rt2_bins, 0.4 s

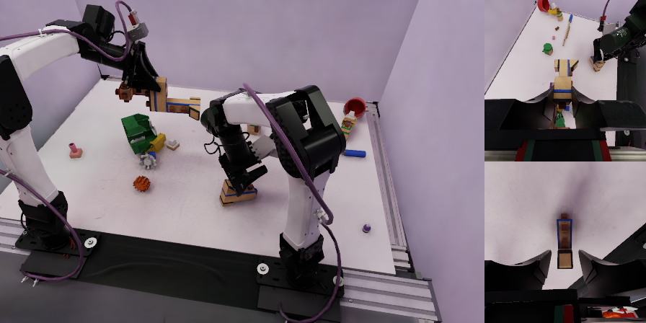R 212 -119 72, 13 -24 -96, -86 -50 1, 61. L 372 127 263, 19 -91 -37, -97 -23 8, 31. Camera -346 -219 727, 70 11 -71, 15 -99 0

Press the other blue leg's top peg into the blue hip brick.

0 131 120 111 125 125 128 87 128 128 128 128 128 128 201
